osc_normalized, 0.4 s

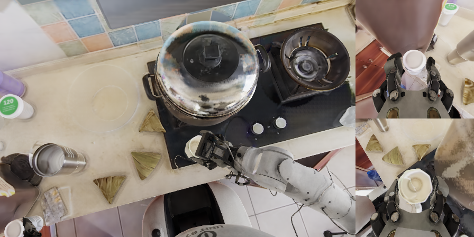R 315 -57 123, 48 67 -57, 80 -60 -3, 81. L 202 522 140, 75 51 -42, 57 -82 0, 59. Camera 248 24 863, 23 -6 -97, -24 -97 0

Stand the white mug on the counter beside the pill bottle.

[0.158, 0.321, 0.043, -0.057, 0.000, -0.002, 0.17, 0.000, 0.000, 0.000, 0.000, 0.000, 0.000, 0.43]
